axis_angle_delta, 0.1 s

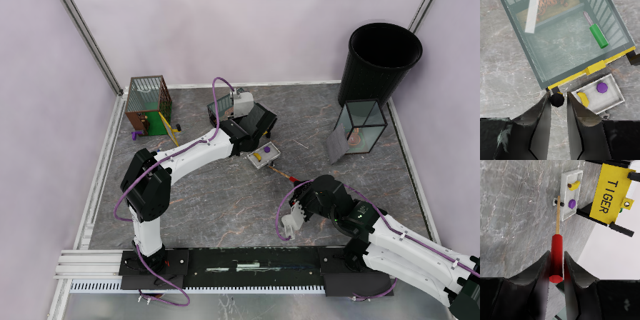R 202 -140 125, 53 59 -61, 46 40 79, 13. L 384 26 171, 81 12 -58, 15 -99 0, 15. Camera -176 1 949, 50 4 -86, 0 -100 -4

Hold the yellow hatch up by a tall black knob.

right position: 0.1 0.1 0.5; rotation: 0.70 -0.71 -0.03 1.5; gripper: 0.0
left position: 0.0 -0.1 -0.8; rotation: -0.94 -0.35 0.02 0.3; gripper: 0.0
